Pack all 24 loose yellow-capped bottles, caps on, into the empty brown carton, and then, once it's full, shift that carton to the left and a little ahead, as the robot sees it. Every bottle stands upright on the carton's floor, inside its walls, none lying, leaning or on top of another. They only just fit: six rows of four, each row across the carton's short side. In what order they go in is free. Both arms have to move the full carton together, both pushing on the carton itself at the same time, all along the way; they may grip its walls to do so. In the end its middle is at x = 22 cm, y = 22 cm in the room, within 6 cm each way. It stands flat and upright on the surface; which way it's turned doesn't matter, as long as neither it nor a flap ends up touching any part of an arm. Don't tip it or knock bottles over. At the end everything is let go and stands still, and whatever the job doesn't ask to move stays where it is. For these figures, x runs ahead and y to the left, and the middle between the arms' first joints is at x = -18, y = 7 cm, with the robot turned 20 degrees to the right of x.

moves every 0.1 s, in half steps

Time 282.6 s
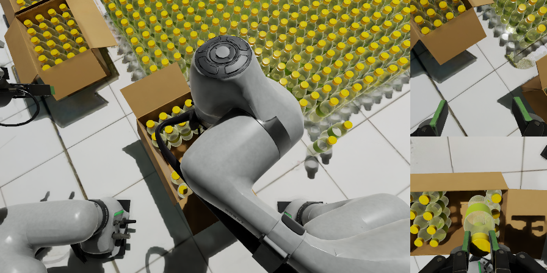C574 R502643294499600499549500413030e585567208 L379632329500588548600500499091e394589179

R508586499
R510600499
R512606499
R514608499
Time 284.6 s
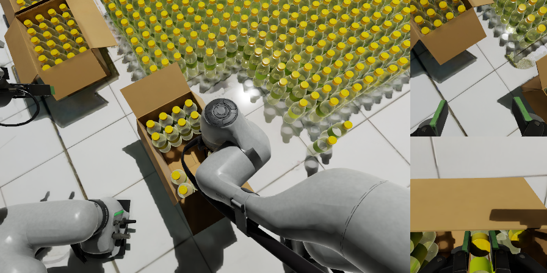C574 R502689295498600498550499413030e576563225 L379632329500588548600500499091e394589179

R514520499504502496490
R514518501504504496490
R514514501504504496490
R514512501504504496490
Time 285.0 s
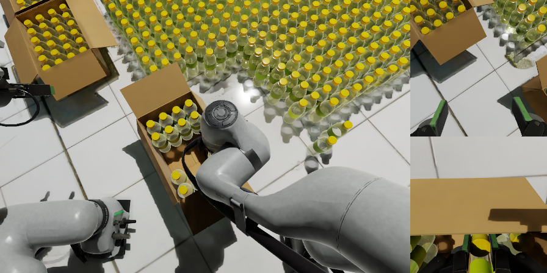C574 R502691295498600498550500413030e576563226 L379632329500588548600500499091e394589179

R514510501504502496490
R516508501504502496490
R516508501504502494490
R516506501504502494490
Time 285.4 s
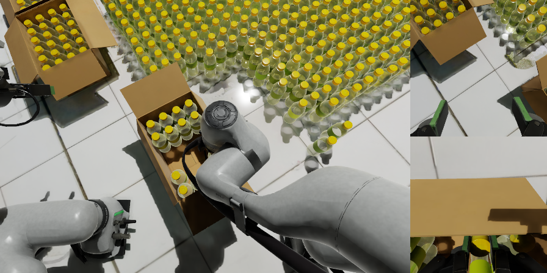C574 R502691294498600498549500413030e576563226 L379632329500588548600500499091e394589179

R514506501504502496490
R512502501
R512502501
R512502501
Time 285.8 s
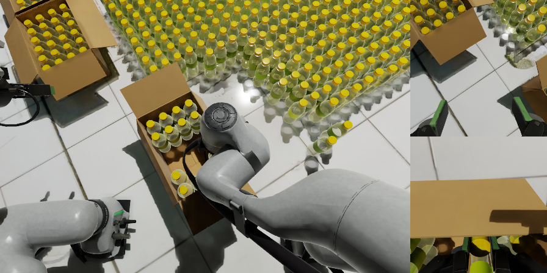C574 R503691294498600499549500413030e575563225 L379632329500588548600500499091e394589179

R512502503
R510502503
R506504500
R504504500
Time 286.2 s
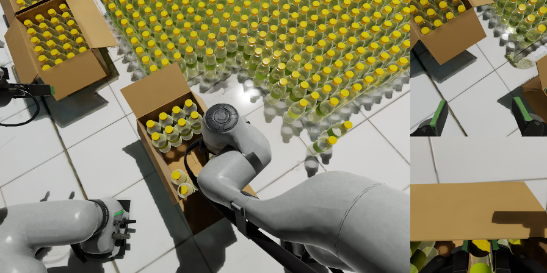C574 R504691295499600500549501413030e576563224 L379632329500588548600500499091e394589179

R502504498
hold
R500504498
hold
R500504498498500500514
R500504498498500500508
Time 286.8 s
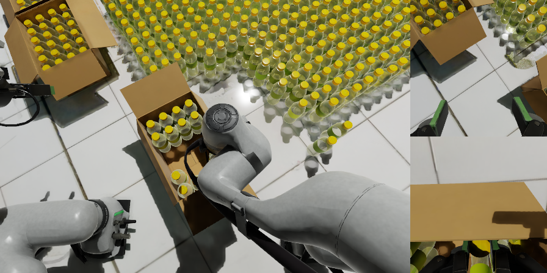C574 R504691295499600501549501413032e576563224 L379632329500588548600500499091e394589179

R500504498498500500508
hold
R490496499
R488494499
R488494499
R488494499
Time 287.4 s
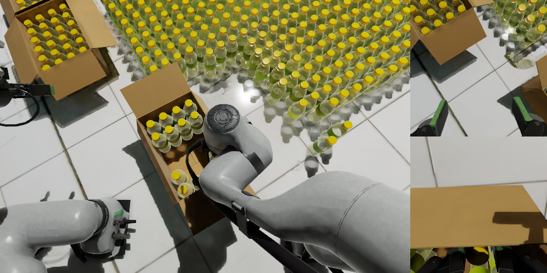C574 R505692295500600500548500413037e576563224 L379632329500588548600500499091e394589179

R490496499
R492498497
R494500496
R494484494
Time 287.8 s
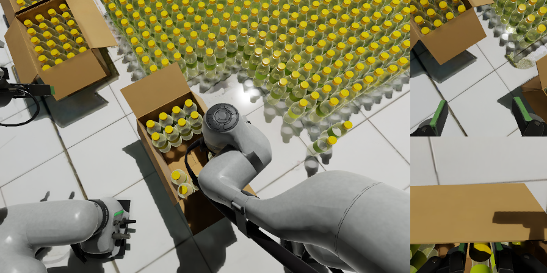C574 R504692295499600501549501413037e576563224 L379632329500588548600500499091e394589179

R494466494
R496432494
R502404494
R523402511
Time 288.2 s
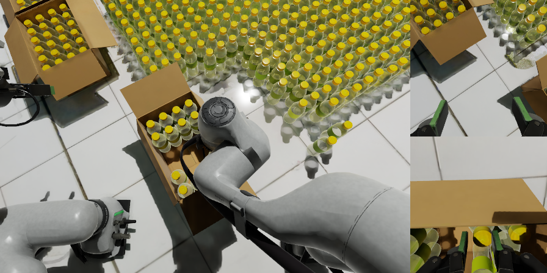C574 R502684296500600500548500413037e577563222 L379632329500588548600500499091e394589179

R540412527
R561440542500500500522
R573464553498498500522
R580482561498498498520
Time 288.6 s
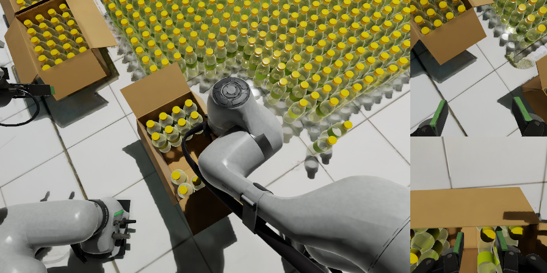C574 R508676303498600501548501412053e580564217 L379632329500588548600500499091e394589179

R586492568498498498511
R588496568
R586500566
R584502565
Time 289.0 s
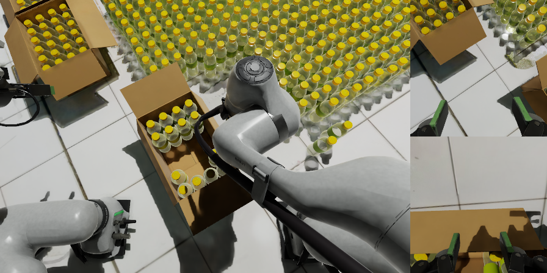C574 R519675313498600501547502412060e579563219 L379632329500588548600500499091e394589179

R582504565
R578502569
R576500573
R573500575
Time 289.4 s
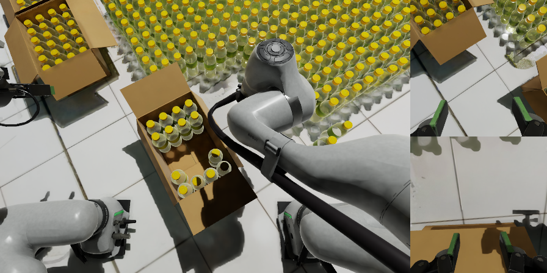C574 R530675323499600500547501412060e579563224 L379632329500588548600500499091e394589179

R571502577
R571502577
R571504579
R571504579
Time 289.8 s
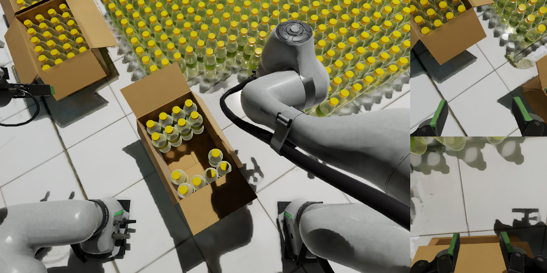C574 R540675333499600500547500412060e579562230 L379632329500588548600500499091e394589179

R573504581
R573506581
R573506581
R571508579
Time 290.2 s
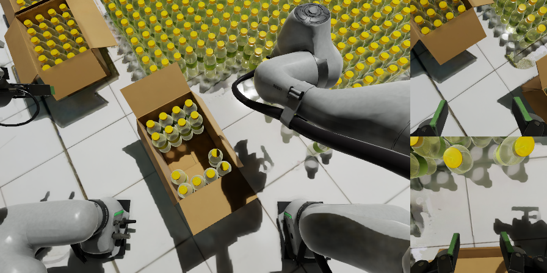C574 R550675344499600500547500412060e579562238 L379632329500588548600500499091e394589179

R571510579
R569514577
R564516572
R552516559
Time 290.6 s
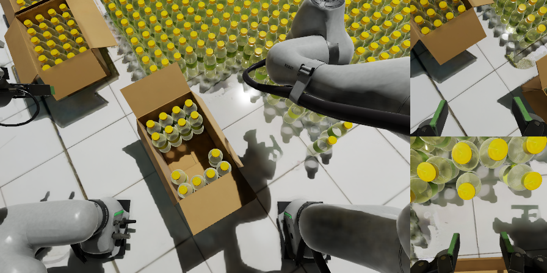C574 R559677354499600500547500412060e580562247 L379632329500588548600500499091e394589179

R545516549
R538516540
R534514534
R532512530
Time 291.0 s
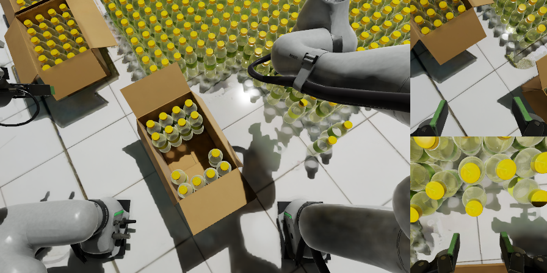C574 R564679359498600499547500412060e581563253 L379632329500588548600500499091e394589179

R527508524
R525508520
R523510517
R523512517
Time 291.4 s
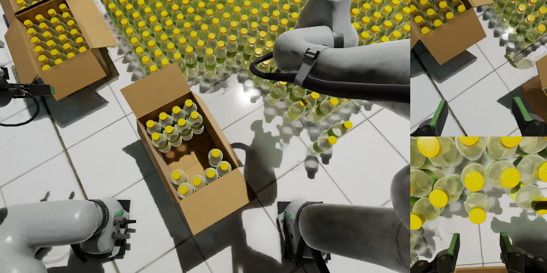C574 R565680362498600499547500412060e582563255 L379632329500588548600500499091e394589179

R525512518
R523512515
R519508511
R517504509
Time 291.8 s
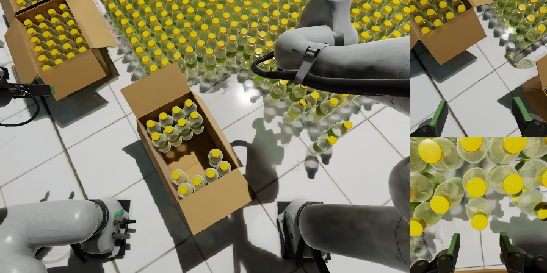C574 R567681363498600499547500412060e582564257 L379632329500588548600500499091e394589179

R514502507
R514500505
R514500505
R514500503
R512502503
